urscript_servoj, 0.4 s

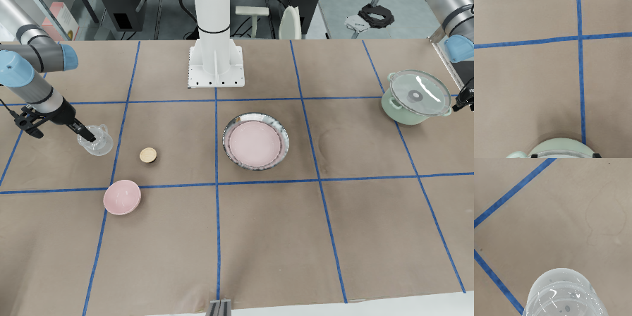R joints 49 -91 110 -76 121 91, 425 -470 107, 0 0 -100, -65 -76 0, 80. L joints -89 -86 -100 -82 -131 4, 446 834 234, -6 9 -99, -6 -99 -9, 54. Camera 857 24 807, -41 6 -91, 6 100 3
servoj([0.8577, -1.5829, 1.9219, -1.3304, 2.1161, 1.5915]) # right
rq_move(23) # right
servoj([-1.5555, -1.4987, -1.7373, -1.4326, -2.2832, 0.0732]) # left
rq_move(97) # left

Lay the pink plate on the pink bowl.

servoj([0.8938, -1.5851, 1.9880, -1.4129, 2.1355, 1.5557]) # right
rq_move(21) # right
rq_move(95) # left
